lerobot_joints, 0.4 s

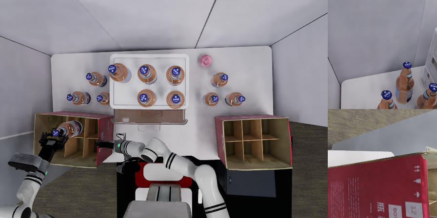R joints 83 114 -141 -49 107 32 -132, 309 262 255, 1 76 -64, 5 64 76, 23. L joints -5 -86 44 119 -65 -98 7, 371 396 387, 71 -10 -69, -14 -99 0, 27. Camera 483 -62 1400, -2 3 -100, -2 -100 -3
{"right_j1.pos": 83.3, "right_j2.pos": 114.5, "right_j3.pos": -141.1, "right_j4.pos": -49.1, "right_j5.pos": 107.4, "right_j6.pos": 31.6, "right_j7.pos": -131.7, "right_grip.pos": 36, "left_j1.pos": -5.3, "left_j2.pos": -86.0, "left_j3.pos": 44.3, "left_j4.pos": 119.3, "left_j5.pos": -65.4, "left_j6.pos": -97.8, "left_j7.pos": 6.9, "left_grip.pos": 43}

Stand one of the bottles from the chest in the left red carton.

{"right_j1.pos": 83.3, "right_j2.pos": 114.5, "right_j3.pos": -141.1, "right_j4.pos": -49.1, "right_j5.pos": 107.4, "right_j6.pos": 31.6, "right_j7.pos": -131.7, "right_grip.pos": 0, "left_j1.pos": -2.8, "left_j2.pos": -91.3, "left_j3.pos": 46.9, "left_j4.pos": 118.9, "left_j5.pos": -62.1, "left_j6.pos": -94.0, "left_j7.pos": 11.6, "left_grip.pos": 0}
